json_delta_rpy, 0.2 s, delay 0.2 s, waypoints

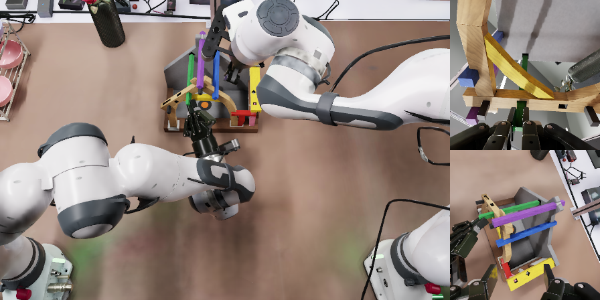R 438 -39 398, 45 18 -87, 86 -35 37, 61. L 440 82 205, 90 30 31, 3 67 -74, 11. Camera -188 0 1147, 45 -2 -89, -1 -100 1

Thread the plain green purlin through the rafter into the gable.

{"right": {"position": {"x": 0.0, "y": -0.6, "z": 0.6}}, "left": {"position": {"x": 12.1, "y": -0.4, "z": -0.1}, "rotation": {"roll": 0.1, "pitch": -0.1, "yaw": 0.1}, "grip": 0.00}}
